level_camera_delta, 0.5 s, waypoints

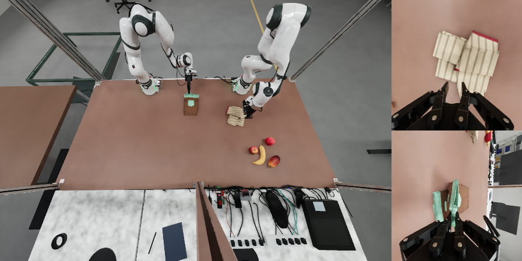R -69 957 786, 2 62 -79, 0 -79 -62, 12. L 493 959 510, 0 100 1, 3 -1 100, 39. Camera 1040, 0 94 35, 100 0 0

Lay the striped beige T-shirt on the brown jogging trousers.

R507501503501499497488 L499501500500500500499
